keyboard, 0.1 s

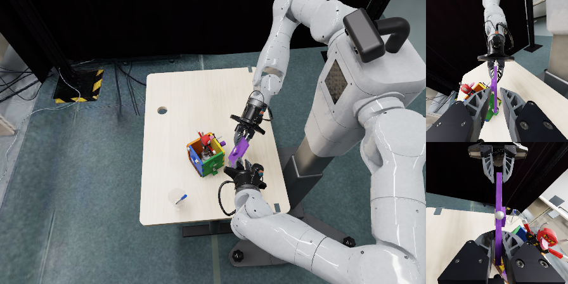R 90 901 511, -43 46 -78, -87 -43 23, 7. L 98 834 412, 1 45 89, 88 43 -23, 16. Camera 1071, 0 86 50, 100 0 0

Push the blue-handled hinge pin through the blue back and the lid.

R> x7
